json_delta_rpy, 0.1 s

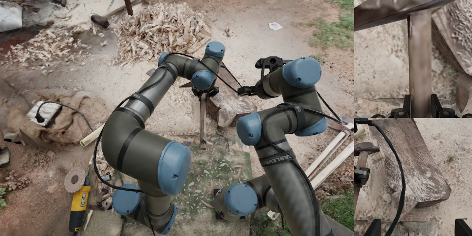R 376 -285 429, 47 0 -88, 0 -100 0, 88. L 482 -110 250, -2 4 -100, -7 -100 -4, 28. Camera -82 12 1035, 50 2 -87, 1 -100 -2

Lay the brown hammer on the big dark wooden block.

{"left": {"position": {"x": 14.3, "y": -24.3, "z": 1.1}, "rotation": {"roll": 0.2, "pitch": 0.4, "yaw": 4.2}, "grip": 0.00}}
